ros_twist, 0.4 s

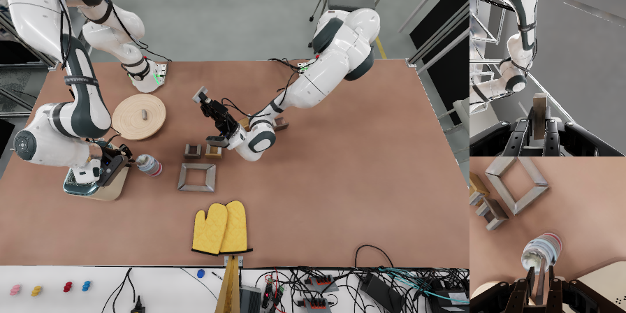R 579 -424 197, -19 14 -97, 78 -59 -24, 24. L 410 -95 406, -34 -58 74, 38 64 67, 17. Camera 828 28 931, -35 -1 -94, 0 100 -1

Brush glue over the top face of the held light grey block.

right_twist: {linear: {x: 0.001, y: 0.001, z: 0.000}, angular: {x: 0.00, y: 0.00, z: 0.00}}
right_gripper: {position: 0.021}
left_twist: {linear: {x: 0.000, y: 0.000, z: 0.000}, angular: {x: 0.00, y: 0.00, z: 0.00}}
left_gripper: {position: 0.000}
